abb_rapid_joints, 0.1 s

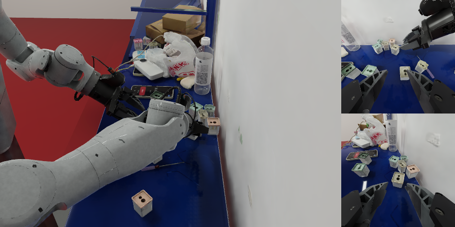R joints -46 -48 36 -86 40 31 28, 537 -59 74, 43 65 -62, 84 -55 0, 47. L joints 79 -64 -39 -127 -63 43 66, 404 8 94, 76 -20 -62, -26 -97 0, 47. Camera 341 -704 645, 17 77 -61, 98 -22 0
T_ROB_R: MoveAbsJ [-46.1,-48.5,35.9,-85.5,40.4,31.2,27.7], vmax, fine, tool0;
T_ROB_R: g_MoveTo 47.2;
T_ROB_L: MoveAbsJ [78.6,-64.0,-39.3,-126.6,-63.0,43.2,66.3], vmax, fine, tool0;
T_ROB_L: g_MoveTo 46.9;

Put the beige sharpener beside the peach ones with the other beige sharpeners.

T_ROB_R: MoveAbsJ [-49.2,-53.9,39.3,-88.3,43.7,38.0,13.3], vmax, fine, tool0;
T_ROB_R: g_MoveTo 47.4;
T_ROB_L: MoveAbsJ [79.9,-52.1,-43.0,-130.7,-66.5,38.9,60.8], vmax, fine, tool0;
T_ROB_L: g_MoveTo 47.8;
